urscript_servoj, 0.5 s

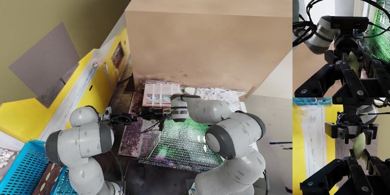R joints -3 11 24 -137 105 105 -58, 436 109 283, 0 100 0, 0 0 100, 18. L joints -58 11 72 -145 -83 74 62, 404 122 281, 0 -100 -1, -1 1 -100, 32. Camera -77 33 1129, 62 1 -79, -2 -100 -3
servoj([-0.0537, 0.1898, 0.4255, -2.3847, 1.8374, 1.8249, -1.0195]) # right
rq_move(202) # right
servoj([-1.0173, 0.1951, 1.2638, -2.5389, -1.4470, 1.2886, 1.0823]) # left
rq_move(162) # left

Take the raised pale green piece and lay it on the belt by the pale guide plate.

servoj([-0.0849, 0.0967, 0.3901, -2.4412, 1.7397, 1.8551, -0.9546]) # right
rq_move(255) # right
servoj([-1.0575, 0.0550, 1.3708, -2.5309, -1.2915, 1.4134, 1.0287]) # left
rq_move(38) # left
